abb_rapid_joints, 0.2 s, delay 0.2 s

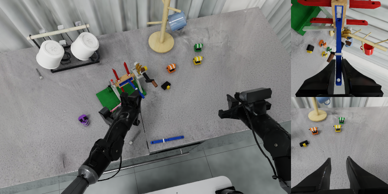R joints -19 62 -50 29 29 -32, 327 -338 178, 82 1 -57, 1 -100 -1, 27. L joints -43 99 -63 -28 -19 -90, 414 -24 149, 81 -53 -24, 38 17 91, 9. Camera 141 -2 759, 39 -7 -92, -20 -98 -1
T_ROB_R: MoveAbsJ [-18.8,62.4,-49.7,28.5,29.2,-31.5], vmax, fine, tool0;
T_ROB_R: g_MoveTo 27.1;
T_ROB_L: MoveAbsJ [-43.1,98.8,-63.1,-27.5,-18.5,-89.8], vmax, fine, tool0;
T_ROB_L: g_MoveTo 9.5;

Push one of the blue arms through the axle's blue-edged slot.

T_ROB_R: g_MoveTo 27.2;
T_ROB_L: MoveAbsJ [-43.1,100.3,-61.7,-25.2,-23.2,-90.8], vmax, fine, tool0;
T_ROB_L: g_MoveTo 0.0;
